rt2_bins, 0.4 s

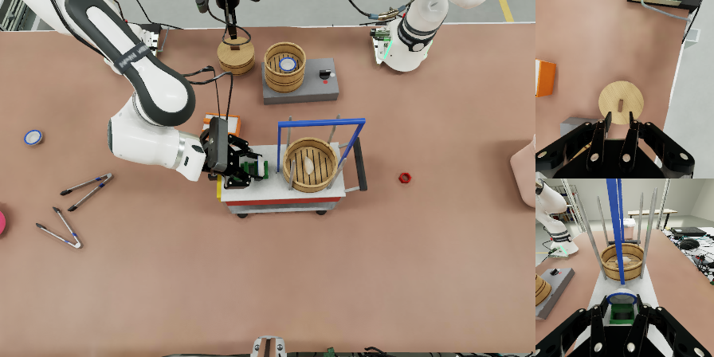R 529 -12 214, -4 81 -58, 100 4 -1, 60. L -16 -111 147, 0 0 -100, -99 -14 0, 40. Camera 829 27 933, -35 -2 -94, 0 100 -2

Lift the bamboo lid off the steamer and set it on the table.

0 128 127 127 126 128 128 44 128 128 128 128 128 128 142
